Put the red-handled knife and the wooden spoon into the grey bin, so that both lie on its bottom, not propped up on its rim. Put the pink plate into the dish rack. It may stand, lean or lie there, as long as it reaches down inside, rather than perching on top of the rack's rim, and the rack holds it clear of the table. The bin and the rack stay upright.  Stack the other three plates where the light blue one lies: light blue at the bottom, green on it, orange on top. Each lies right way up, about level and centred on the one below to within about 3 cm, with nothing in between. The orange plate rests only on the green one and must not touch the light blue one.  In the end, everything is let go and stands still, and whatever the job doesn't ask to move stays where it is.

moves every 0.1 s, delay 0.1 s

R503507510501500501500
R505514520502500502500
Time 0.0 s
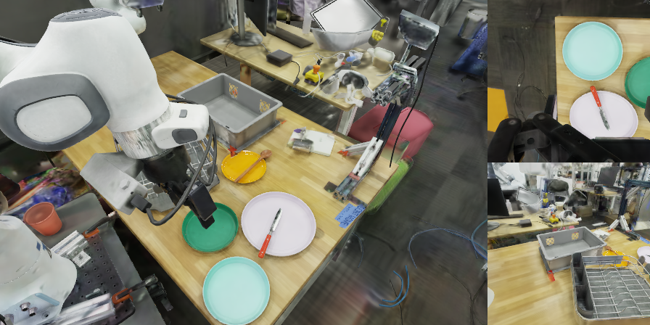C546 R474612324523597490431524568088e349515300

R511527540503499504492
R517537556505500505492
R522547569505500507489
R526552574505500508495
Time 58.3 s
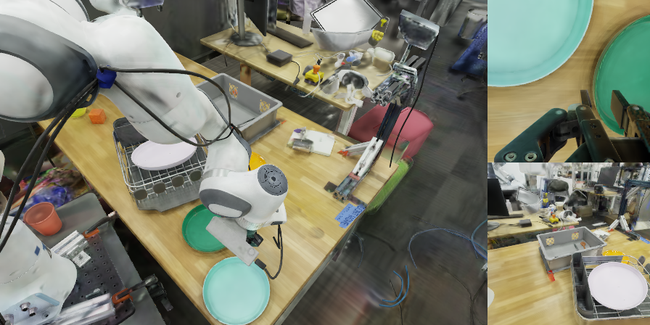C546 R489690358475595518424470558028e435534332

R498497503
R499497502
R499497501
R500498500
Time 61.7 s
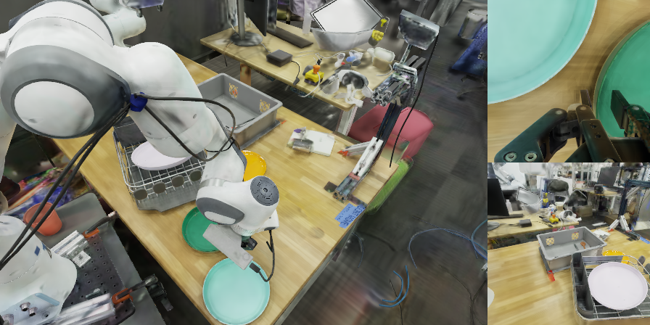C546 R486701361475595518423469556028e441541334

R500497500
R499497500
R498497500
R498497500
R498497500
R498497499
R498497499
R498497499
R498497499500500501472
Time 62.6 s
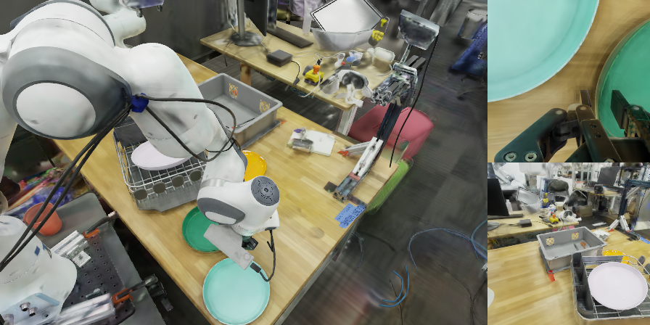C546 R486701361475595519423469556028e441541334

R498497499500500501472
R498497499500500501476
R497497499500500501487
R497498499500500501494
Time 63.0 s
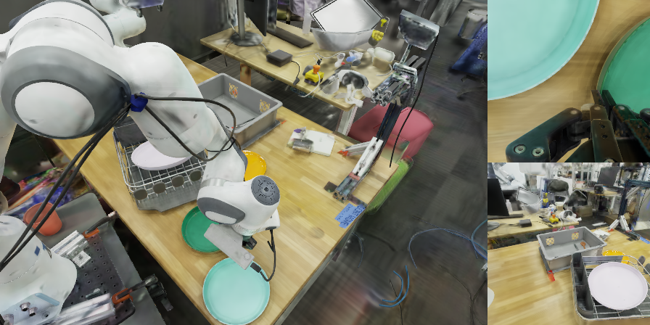C546 R486701361475595519423469556006e441541334

R497498500500500501494
R498499500500500501495
hold
R503488495
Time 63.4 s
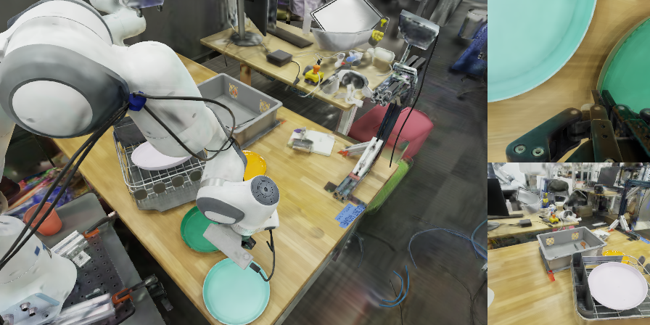C546 R485700361475595519423469556006e440540333

R506477490
R513457475
R518442462
R524443441
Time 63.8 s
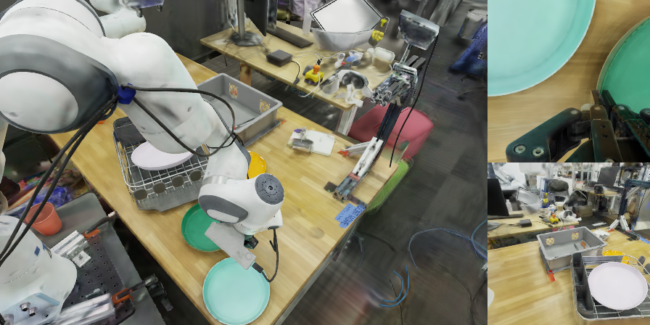C546 R489692357474595520424468557006e437536330

R528451426
R529478416498499499495
R531503412
R531524417
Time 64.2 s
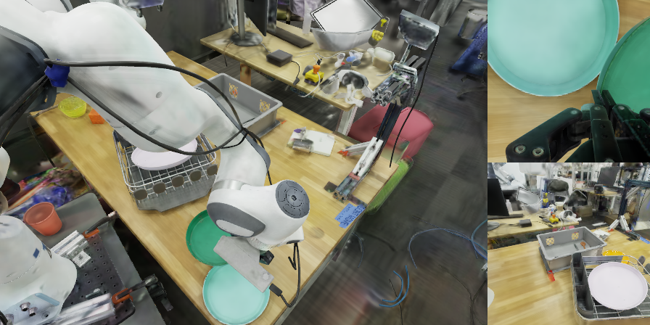C546 R497679334476595520425469558006e433530323

R532536423498498500495
R529538441498497500495
R526536456498497500495
R520527476498497501495
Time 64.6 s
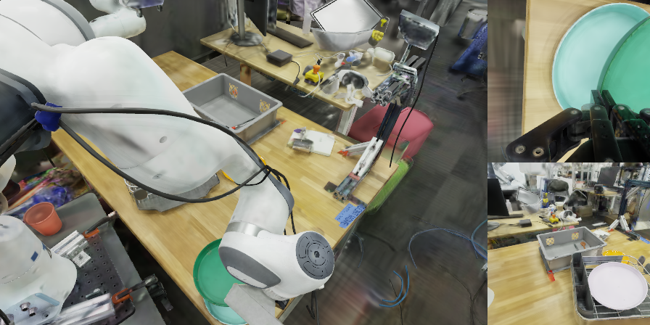C546 R504685313477595520425470558006e438535316

R516519489498497501495
R512513496498497501495
R510510497498497500495
R509509498498497500495
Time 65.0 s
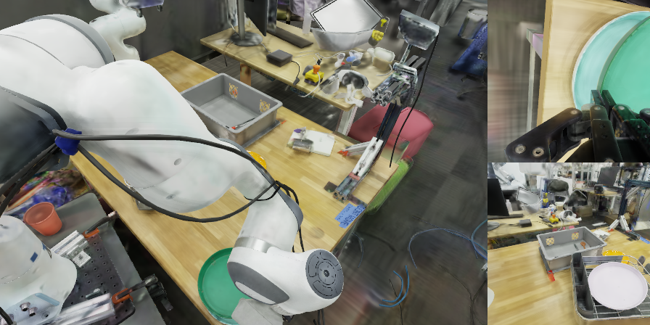C546 R506688311477595519424470558006e441539314

R507509498
R505508500
R502505500
R501502500
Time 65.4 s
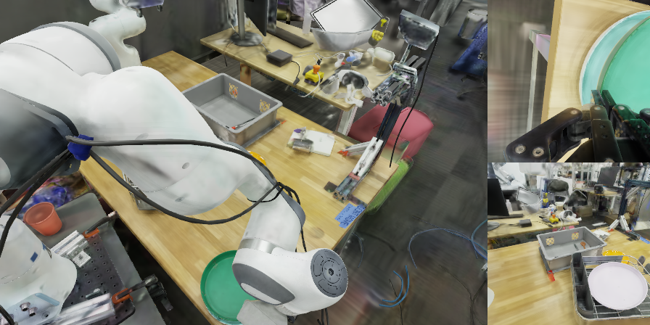C546 R508690311476595518423470556006e442541315

hold
R499498499
R499497499
R498498499
R498498499
R498498500
R498498500
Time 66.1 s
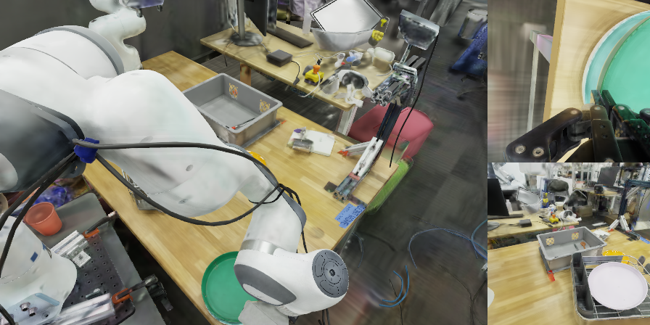C546 R508690311476596517423470556006e443541315

R498498501
R498498501
R498504501
R498511501499502499495
R498515501
R499519501
R501520500
R503520500
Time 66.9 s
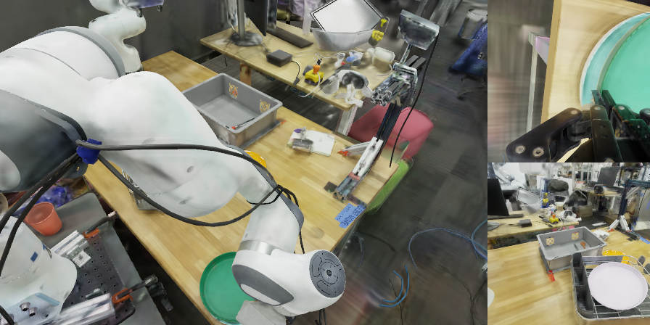C546 R506693311475595517424470557006e443542315

R504517500
R505513501
R506510501
R507508501
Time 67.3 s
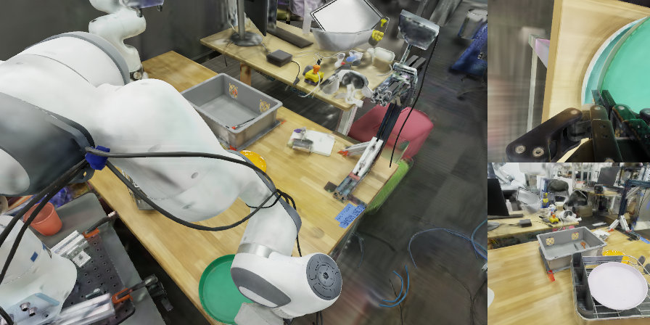C546 R506695311475595516424470557006e444543315

R507508501
R507508501
R506508502
R505506502
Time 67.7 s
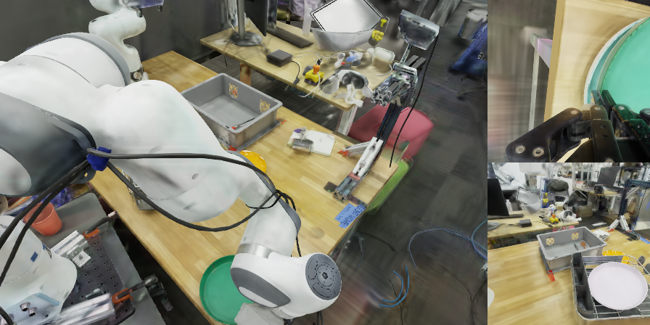C546 R506695310476596516423471557006e445544315

R504505502
R504503501
R502502500
hold
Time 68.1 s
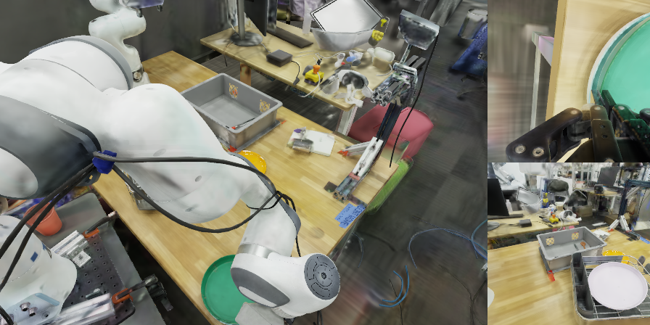C546 R507697311477596516424472558006e445545315

hold
R499498499
R499498499
R499498499
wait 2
R499498501
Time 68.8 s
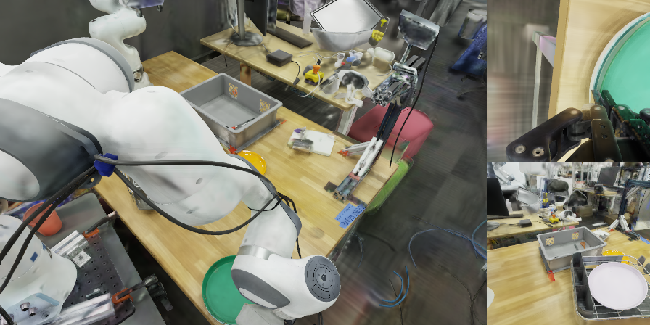C546 R508697311477596517424472559006e445545315

R499498501
R499498501500499501519
R499497501500499501519
R499497500500499501517
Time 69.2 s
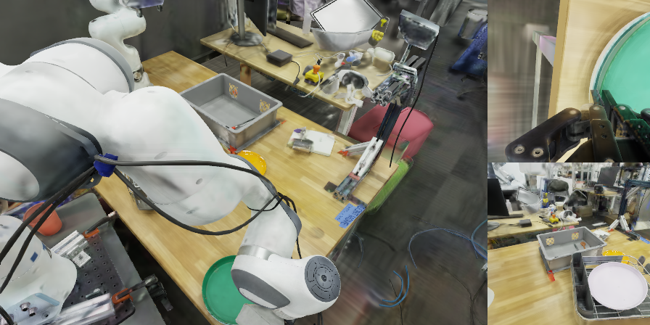C546 R508697311478596517424472558017e445545315

R498497500499499501507
R500487498
R502477496
R507462506500500501500
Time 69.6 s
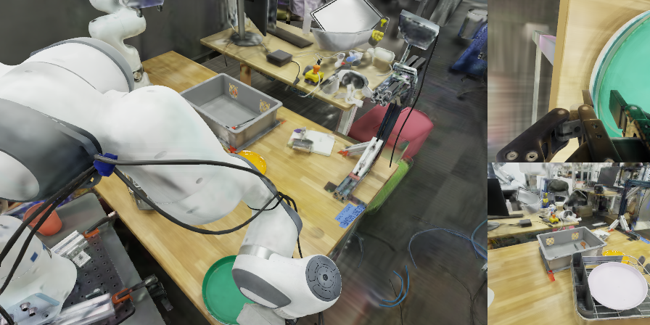C546 R508696311477596517424471558025e445544315

R510452517500501501500
R508462542500503502500
R505477565500505502500
R502494582500506503500
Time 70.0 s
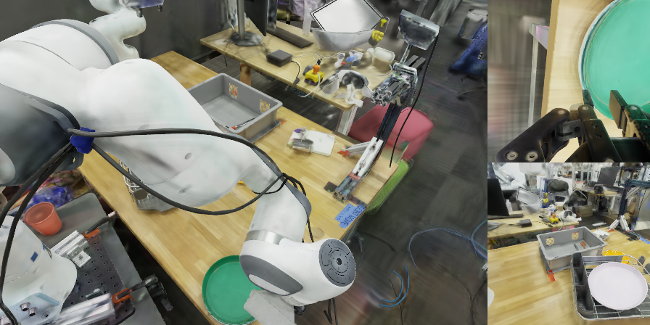C546 R512684320477595520424470558025e442540317

R499504589500507503500
R499508588501508503500
R502510585501509503500
R506512582501509502500
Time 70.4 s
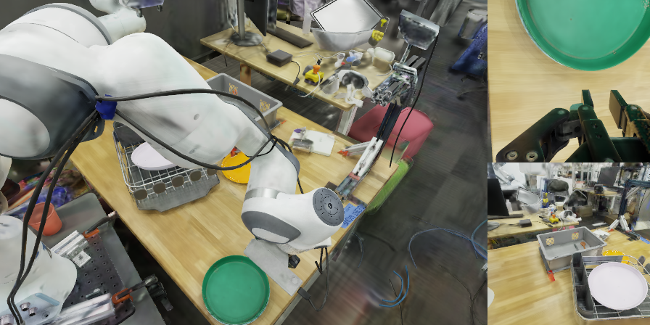C546 R510683348474594523428466560025e441540325

R509514582501509501500
R511515583501509501500
R512516584501510501500
R513517585501510501500
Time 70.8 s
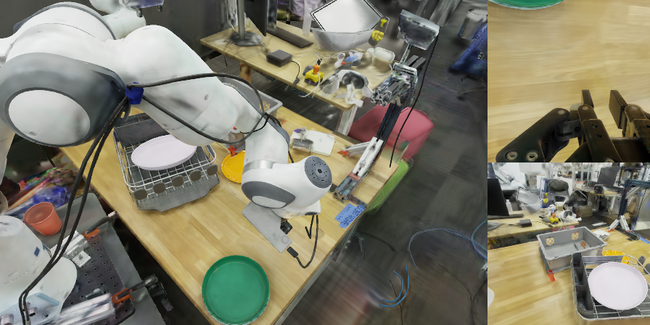C546 R510684373473593527433462563025e442543333

R514517586501509501500
R514517586501509501500
R514518587501509502500
R514517580501509502500
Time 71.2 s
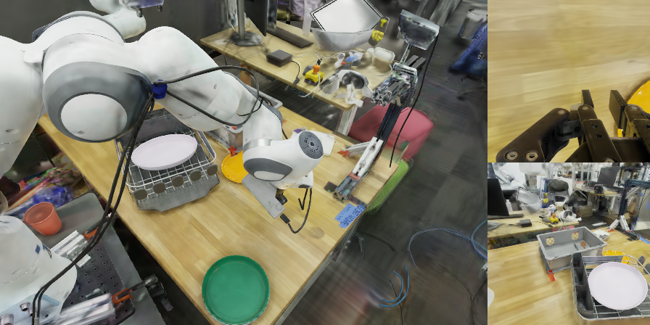C546 R510686399473591530437459566025e444550342

R513517573501509502500
R511516558500507502500
R510515545500506502500
R507512528500505502500
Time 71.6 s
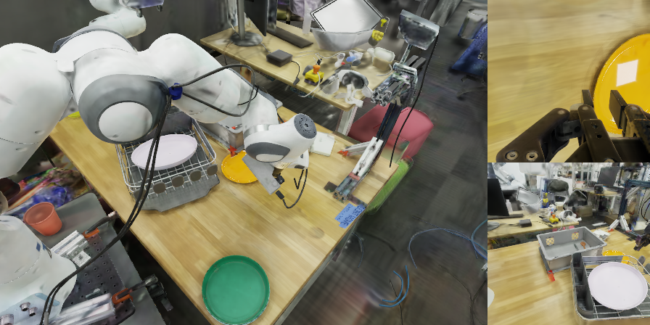C546 R511688419474591533441458569025e445557349

R505510515500504502500
R504509506499503502500
R502507503499503502500
R501507502499503502500
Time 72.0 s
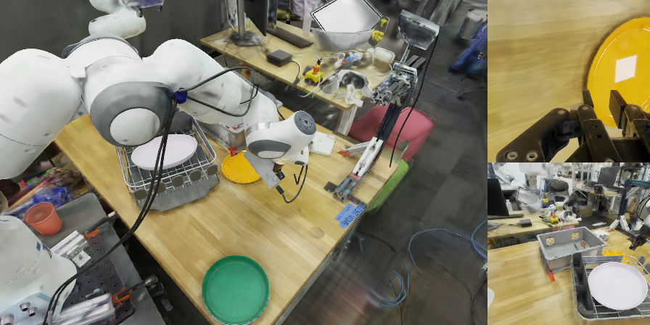C546 R513689422474590534442457569025e446560351

R500507502499503501500
R500506501
R500505501
R500503501
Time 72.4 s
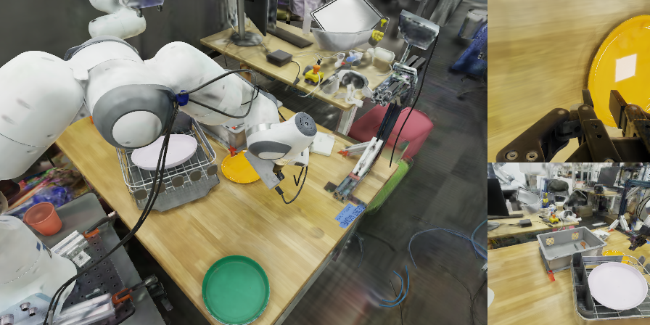C546 R512690422473590534444457571025e446561351

hold
hold
hold
hold
